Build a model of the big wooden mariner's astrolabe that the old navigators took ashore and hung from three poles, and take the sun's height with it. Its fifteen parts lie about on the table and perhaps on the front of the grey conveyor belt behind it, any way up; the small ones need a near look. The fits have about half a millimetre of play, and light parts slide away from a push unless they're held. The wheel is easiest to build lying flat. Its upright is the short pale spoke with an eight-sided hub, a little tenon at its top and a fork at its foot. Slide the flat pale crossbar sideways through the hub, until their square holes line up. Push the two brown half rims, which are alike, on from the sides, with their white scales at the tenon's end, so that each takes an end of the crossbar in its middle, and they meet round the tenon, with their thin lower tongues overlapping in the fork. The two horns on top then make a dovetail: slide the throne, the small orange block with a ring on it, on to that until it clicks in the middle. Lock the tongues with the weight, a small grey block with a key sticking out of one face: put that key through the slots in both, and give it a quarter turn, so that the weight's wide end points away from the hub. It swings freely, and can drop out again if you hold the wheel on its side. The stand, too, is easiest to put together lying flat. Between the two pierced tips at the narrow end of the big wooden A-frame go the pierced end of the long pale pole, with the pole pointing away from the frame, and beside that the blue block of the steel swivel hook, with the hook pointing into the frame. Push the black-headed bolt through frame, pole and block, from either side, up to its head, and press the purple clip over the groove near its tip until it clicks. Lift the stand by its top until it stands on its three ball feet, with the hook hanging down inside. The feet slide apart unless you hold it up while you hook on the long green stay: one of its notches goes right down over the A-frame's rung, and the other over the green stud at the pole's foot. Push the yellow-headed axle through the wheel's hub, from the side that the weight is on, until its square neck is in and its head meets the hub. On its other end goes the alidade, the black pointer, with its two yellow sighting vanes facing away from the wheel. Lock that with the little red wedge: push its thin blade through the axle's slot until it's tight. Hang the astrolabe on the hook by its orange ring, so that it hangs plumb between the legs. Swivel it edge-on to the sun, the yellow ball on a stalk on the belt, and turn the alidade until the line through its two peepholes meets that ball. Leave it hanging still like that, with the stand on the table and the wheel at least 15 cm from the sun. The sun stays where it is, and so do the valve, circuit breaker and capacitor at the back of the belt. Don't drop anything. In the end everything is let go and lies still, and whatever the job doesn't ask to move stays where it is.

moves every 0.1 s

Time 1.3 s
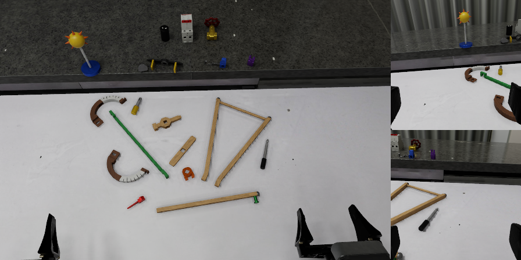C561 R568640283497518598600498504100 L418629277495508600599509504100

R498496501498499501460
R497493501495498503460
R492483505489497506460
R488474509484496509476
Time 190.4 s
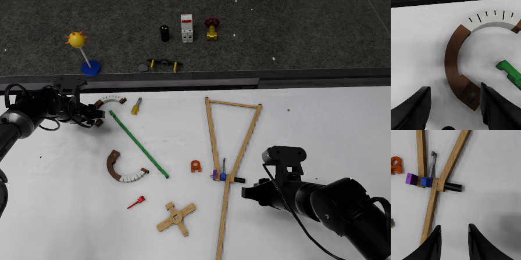C561 R539650297478590538597523500021 L421668359505589545600498492045

R512496505499508500500 L499481509506499500500
R510496505500507500500 L499483507505500500500
R509496504500506501500 L499486505504500500500
R510496504500506501500 L499489504504500500500
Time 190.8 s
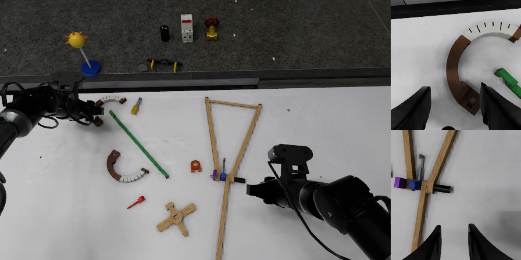C561 R542650297482591538598521495021 L421664361505588548600498492045

R510496504500506500500 L499494503
R507496504500505501500 L500498501
R504496503500505501500
R502496503501504502500 L501502499
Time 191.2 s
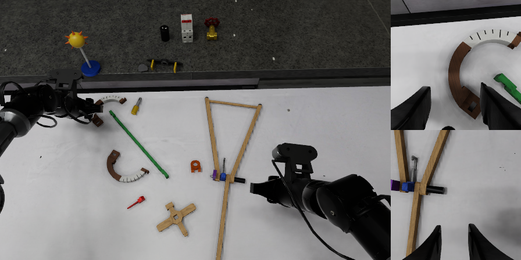C561 R545650297484591538598520493021 L420663361505587550600499492045

R501496503501503502500 L501502499
R500496503501503502500 L500501499
R500497503501503502500 L500501499
R500497503501503502500
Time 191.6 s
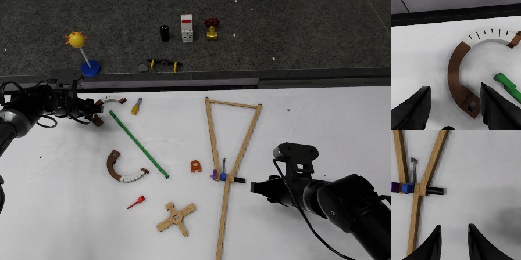C561 R545650298485591538598520491021 L421663361505587550600499492045

R500497502
R499498502
R499499501
hold
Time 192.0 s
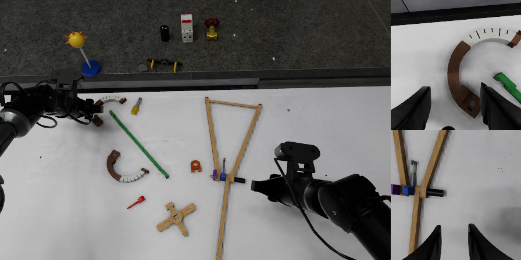C561 R545649298485591539597521490021 L421663361505587549600498492045

hold
L500507503499500500486
L500514506500500500486
L501520510500500500494
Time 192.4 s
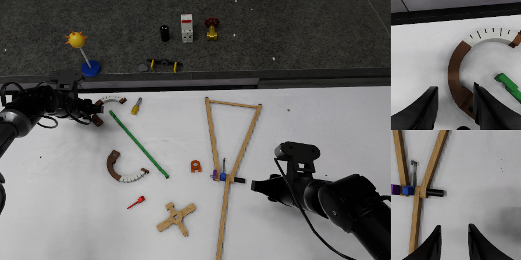C561 R545649298485591539597521490021 L420665362505587549600498492032

L501522512
L501520511
L502516510
L503512509
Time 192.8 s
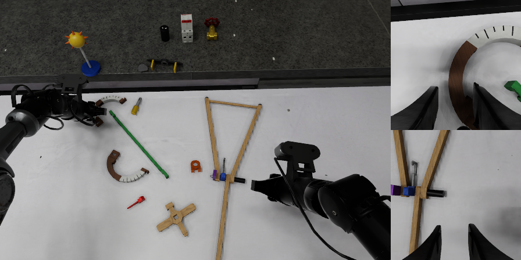C561 R545649298484591539597521490021 L420671364505587549600498493032

L503510509
L503509508
L503509508
L504507506
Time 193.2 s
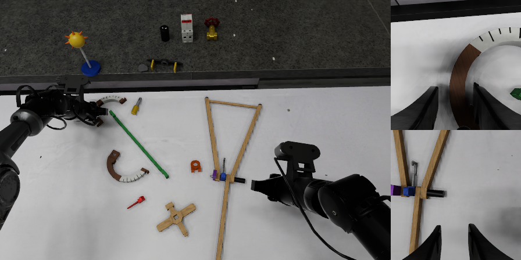C561 R545649298484591539597521490021 L420674366505587549600498493032

L504505506
L504505506
L504504505
L504503503
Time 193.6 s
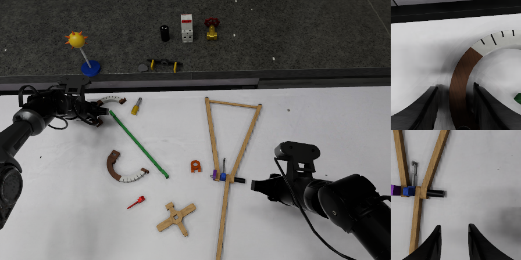C561 R545649298484591539597521490021 L420675367505587549600498493032

L504501502
L504501502
L504501502
L504501502
L503501502500500500468
L502501501500500500468
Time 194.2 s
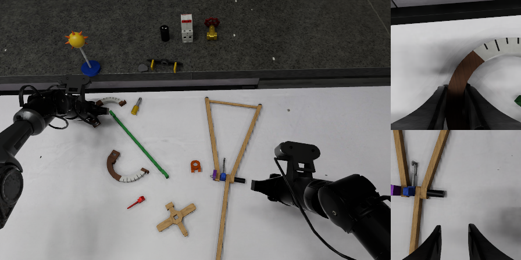C561 R545649298484591539597521490021 L420675368505587550600498493017

L501501500500500500484
L501502499499500500485
L501502499499500500486
L501502499499500500486
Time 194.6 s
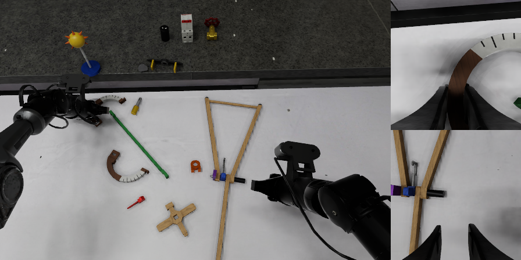C561 R545649298484591539597521490021 L420675368505586550600499493015

L501502499
L501502499
L501502498
L500502498
L500502498
L500502498
L500502498
L500501498
L500501498
L500501499
L500501499
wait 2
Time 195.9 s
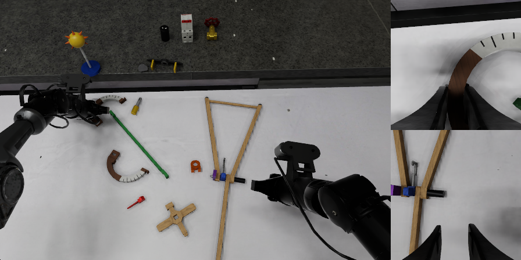C561 R545649298484591539597521490021 L420675368505587550600499493015

hold
L500494499
L499486499
L499475499
L498463501
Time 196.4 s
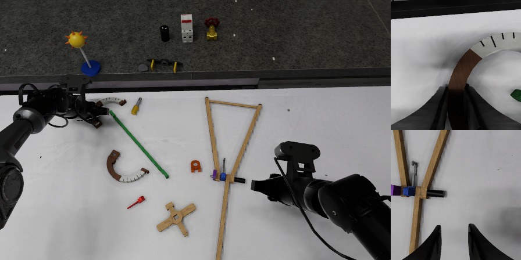C561 R545649298484591539597521490021 L420675366505589546600498493015

L507453496503504501490
L516446490505509502490
L525452484504514503490
L530462479503517503490
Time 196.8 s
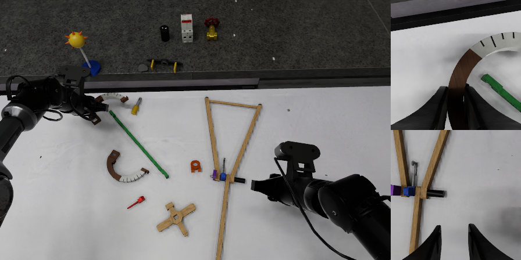C561 R545649298484591539597521490021 L426662362508589545598500483015

L528472480502516502490
L528476479502516501490
L529477477502517501490
L525480481502515501490
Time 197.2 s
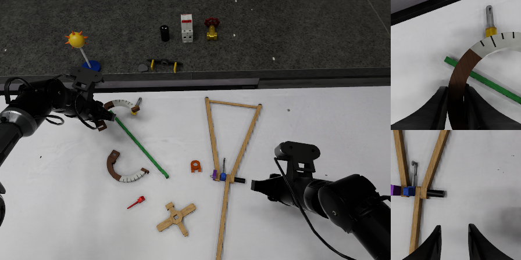C561 R545649298484591539597521490021 L436656354514590542593502464015

L527482479502516501490
L529483477501517501490
L524486481501515500490
L526487480501516500490
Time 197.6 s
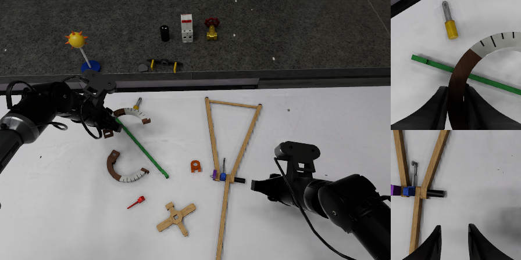C561 R545649298484591539597521490021 L445652346520590538585503447015

L528489477501518500490
L522491481501514500490
L525493479500516499490
L529494476500518499490
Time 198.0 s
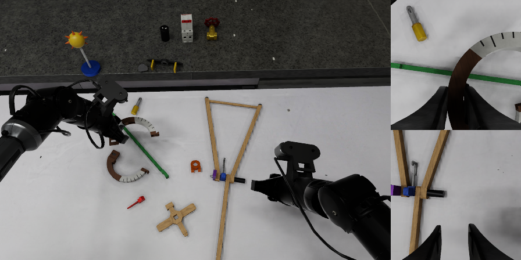C561 R545649298484591539597521490021 L452650339525591533574504433015

L522495482500514499490
L525497480500515499490
L528498477499518498490
L532501473499521498490
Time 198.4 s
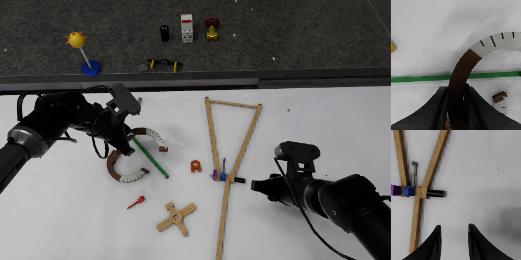C561 R545649298484591539597521490021 L460650332530591527559504420015

L535502471499523498490
L535504471498523498490
L534506471498523498490
L534508471498523497490
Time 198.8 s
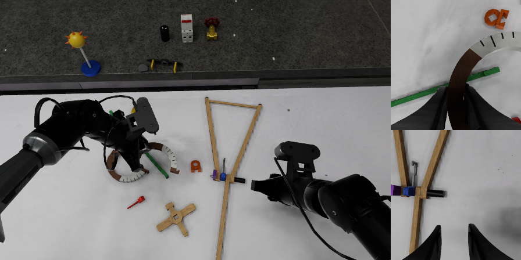C561 R545649298484591539597521490021 L471651324536592518536504407015

L534511471497524497490
L534514471496524497490
L534517470495523497490
L535520471495523497490
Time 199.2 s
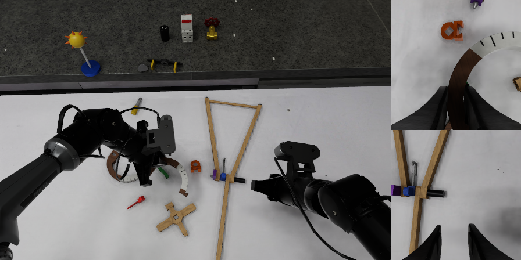C561 R545649298484591539597521490021 L482655315540591506509503400015

L535520471495523496490
L533521472495522496490
L530519475495519496490
L525515479495516496490
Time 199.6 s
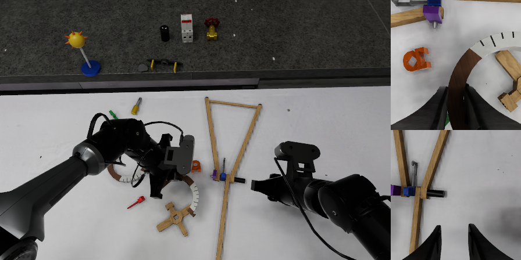C561 R545649298484591539597521490021 L491662308541591495485501401015

L521513482494512496490
L518511485494510496490
L515509487495508496490
L513507487495506497490
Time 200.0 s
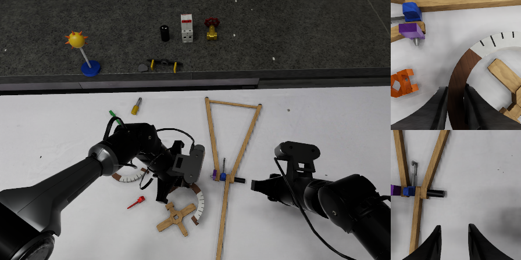C561 R545649298484591539597521490021 L496666305541590489474500403015

L512505488495505497490
L510504490495504497490
L509504490495504497490
L509504490494503497490
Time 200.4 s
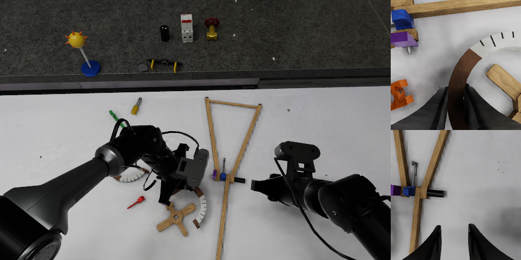C561 R545649298484591539597521490021 L498668304541590487470500405015

L510505489494503497490
L508503490494503497490
L506501491495502497490
L505499492495501498490
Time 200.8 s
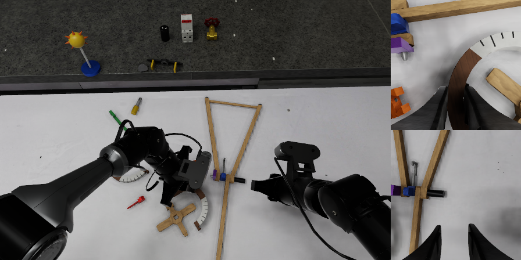C561 R545649298484591539597521490021 L499670303541590485467500406015

L505498492495500498490
L504498492495500498490
L504499492495500498490
L503499494496500498490
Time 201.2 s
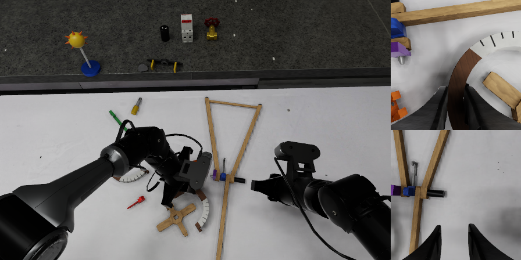C561 R545649298484591539597521490021 L500670302542589483467498406015

L502499496497500498490
L501499498
hold
hold
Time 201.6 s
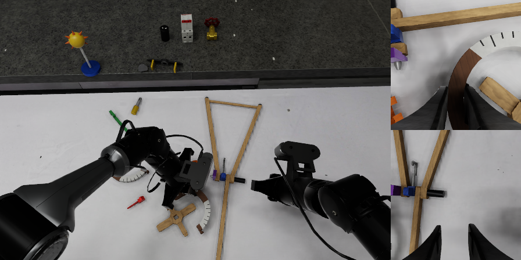C561 R545649298484591539597521490021 L500669301543588481467496406015

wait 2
L499504500
L499508501
L498513502500500501490
L497516503
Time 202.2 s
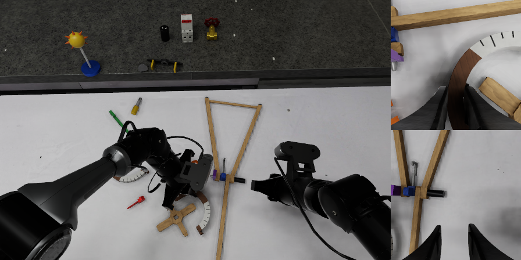C561 R545649298484591539597521490021 L500672301543588480466496406015

L497513503
L496510502
L494509500501500501490
L491507499
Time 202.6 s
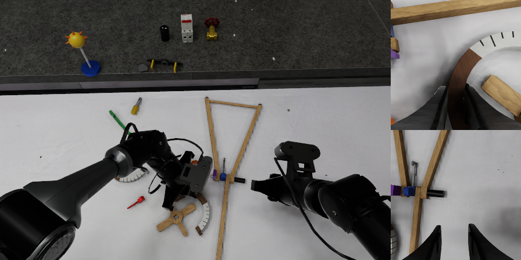C561 R545649298484591539597521490021 L500674300543588480465496407015

L490505498
L489503498
L490501499
L492500500
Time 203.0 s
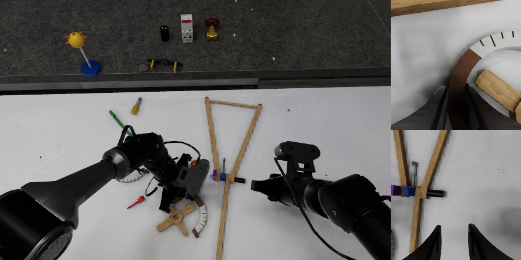C561 R545649298484591539597521490021 L498675299542588480464496407015

L494500501
L495500501
L495500501
L495500501
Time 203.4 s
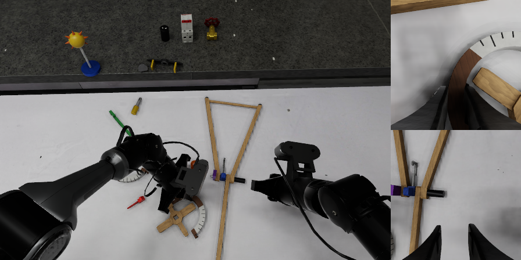C561 R545649298484591539597521490021 L497675299542588480465496407015

L496500502
L498500502
hold
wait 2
L499500500500498500490
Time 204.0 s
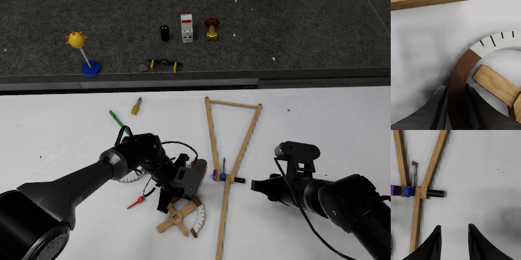C561 R545649298484591539597521490021 L497675299542589481466496406015

L498500500501497500490
L497500500501496500490
L498500501500496500490
L500500501500497500490
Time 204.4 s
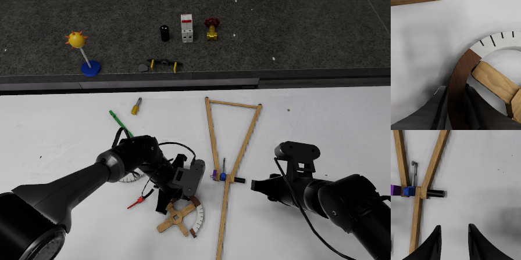C561 R545649298484591539597521490021 L496675299542589483468497405015

hold
hold
hold
hold
hold
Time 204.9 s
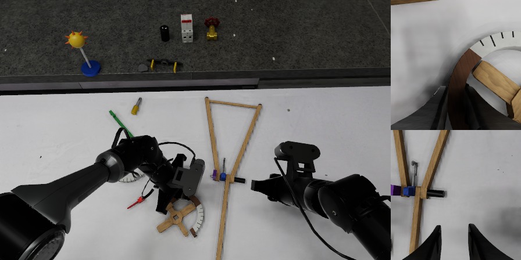C561 R545649298484591539597521490021 L496675300543589483469497405015

hold
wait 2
L500501498
L501502497
L501501497
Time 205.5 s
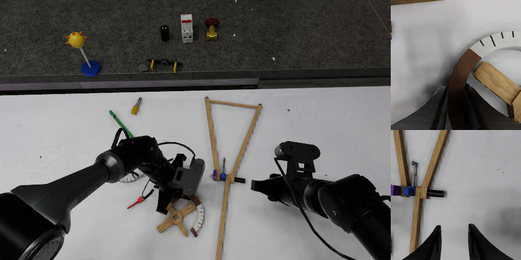C561 R545649298484591539597521490021 L496675300543589484470497405015

L501501498
L500501498
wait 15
L501500499
hold
hold
hold
hold
hold
hold
hold
hold
hold
L499500500
L498500500
L496500499
L495501499501501500490
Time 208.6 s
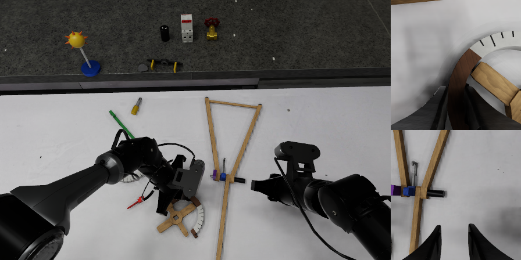C561 R545649298484591539597521490021 L496675299543589484470497405015

L495501499
L495501499
L495501499
L495501499
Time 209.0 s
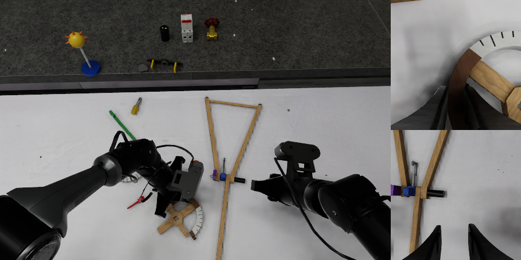C561 R545649298484591539597521490021 L495675298543589484470497405015

L496501500
L497501501
L498501501
L498501501
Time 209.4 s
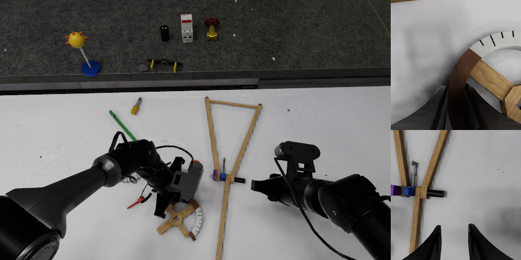C561 R545649298484591539597521490021 L495675298543589484469498405015

L498501501
L498501501
L498501502
L498501502
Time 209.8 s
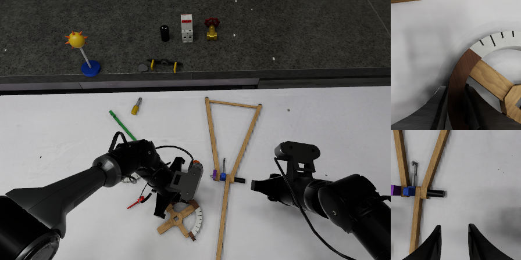C561 R545649298484591539597521490021 L495675298543589484469498405015

L498501501
L498501501
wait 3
L499501501500500500514
L500501501500500500509
L500501500499499500505
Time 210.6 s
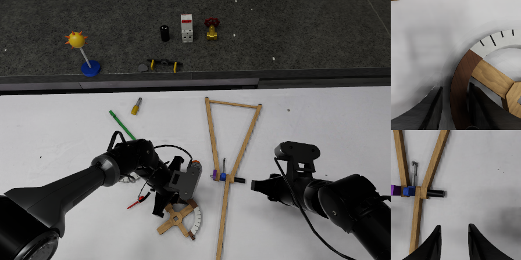C561 R545649298484591539597521490021 L494675298543589484468499405024

hold
hold
hold
hold
L501495498
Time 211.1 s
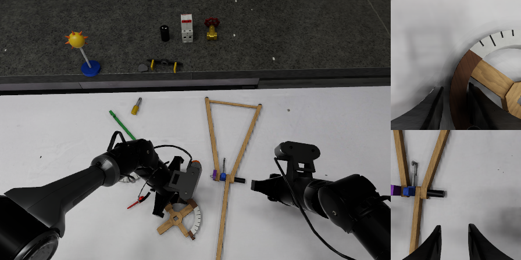C561 R545649298484591539597521490021 L494675298543589484469498405023

L501489498
L500482498
L499475499
L495466503
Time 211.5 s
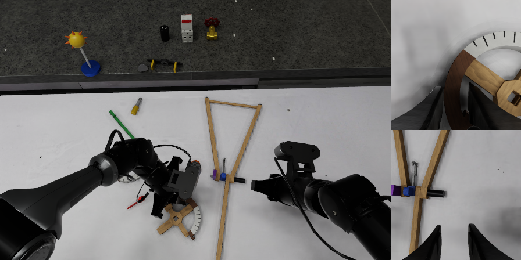C561 R545649298484591539597521490021 L493673297542589483470496405023

L490460506501499499500
L487465509499493501500
L486472510498487503500
L486480510496482505500
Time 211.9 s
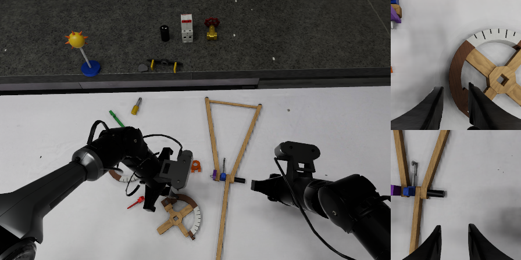C561 R545649298484591539597521490021 L488665300541590485479493402023

L486483510495479505500
L486485510495478505500
L486486511496478505500
L486487511496478505523
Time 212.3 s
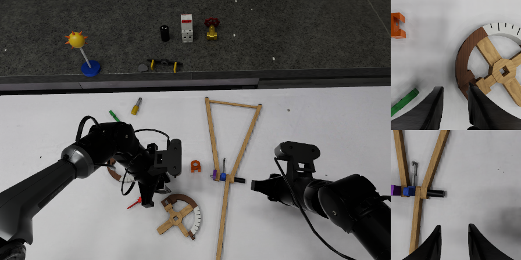C561 R545649298484591539597521490021 L482663303537592488505485401029

L486487511496478505523
L486487512496478505511
L485488512497478505500
L485488512497477505500
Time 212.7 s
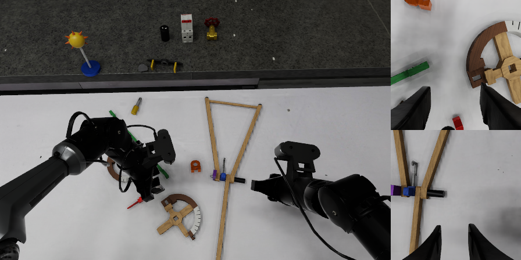C561 R545649298484591539597521490021 L477662305533594491531480407045

L485489511497477505500
L485490511497477505500
L485490511498478505500
L484490512498478505500
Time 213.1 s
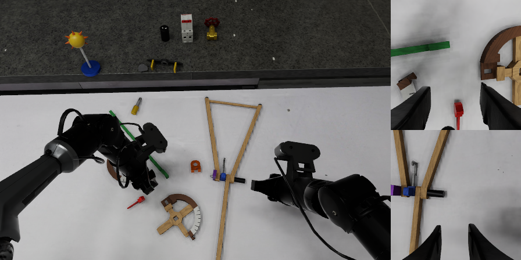C561 R545649298484591539597521490021 L471661308529596493555477420045

L484491512499477505500
L484491512499477505500
L483492512499477505500
L483493512499477505500
